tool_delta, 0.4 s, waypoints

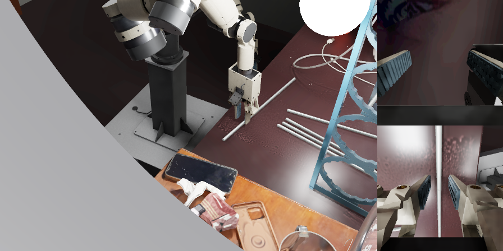R 164 880 945, 6 100 7, -75 0 67, 27. L 320 1320 1730, 14 99 -5, -50 2 -87, 76. Base. Camera 916, 0 70 72, 100 0 0

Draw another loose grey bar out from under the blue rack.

R498500487499499500536 L500500500 B500500500
